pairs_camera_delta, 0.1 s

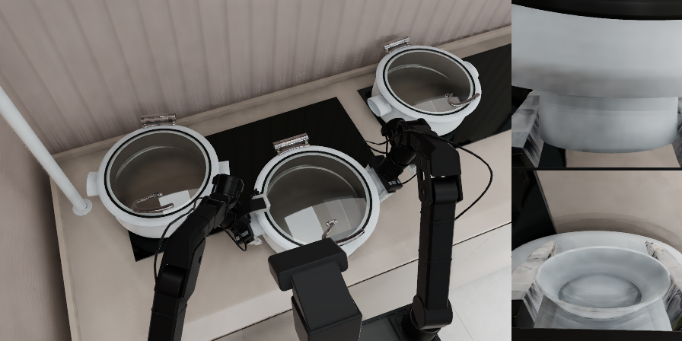R 336 50 1222, -31 60 74, 34 79 -50, 78. L -6 159 1166, 50 30 81, 35 79 -50, 79. Camera 1120, 0 -54 -84

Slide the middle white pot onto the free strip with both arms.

R: position x=-29 y=+25 z=-45 rotation rx=+2.8 ry=-2.9 rz=+0.2 grip=-41 | L: position x=-5 y=+6 z=-62 rotation rx=+7.0 ry=+3.3 rz=-1.9 grip=-41
